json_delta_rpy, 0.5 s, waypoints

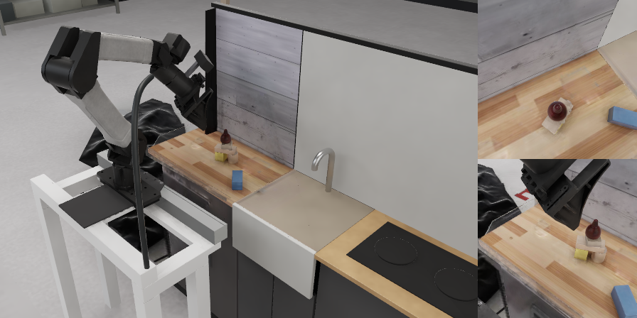R 242 3 133, 60 -33 -73, -48 -88 1, 74. Camera -515 -940 714, 60 62 -50, 72 -69 0

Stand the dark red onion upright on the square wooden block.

{"arm": {"position": {"x": 0.7, "y": -2.2, "z": 4.9}, "rotation": {"roll": -0.4, "pitch": -0.5, "yaw": -0.9}}}
